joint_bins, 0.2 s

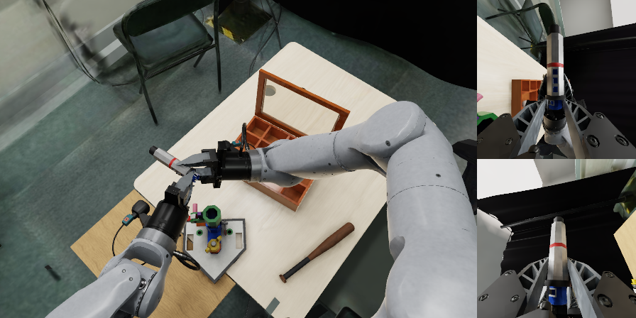R joints -23 -47 -38 -70 153 31 69, 441 -67 244, 33 93 17, -13 23 -97, 26. L joints 49 -45 -4 -114 -139 -23 2, 402 -79 245, 64 -72 -26, 13 -23 96, 27. Camera 91 -19 902, 41 -23 -88, -48 -88 0

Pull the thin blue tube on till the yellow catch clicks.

128 128 128 128 128 128 128 0 128 129 128 128 128 130 127 52
